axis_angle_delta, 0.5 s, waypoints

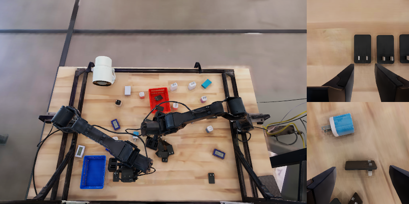R -39 20 68, 14 38 -92, 95 -31 1, 62. L -225 116 69, -26 0 -96, 1 100 0, 23. Camera -302 15 1041, 41 -1 -91, 0 -100 1

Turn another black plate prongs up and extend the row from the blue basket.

right position: -0.4 -1.4 -0.6; rotation: 0.69 0.72 -0.03 0.8; gripper: 6.2
left position: 0.0 0.0 0.0; gripper: 2.2
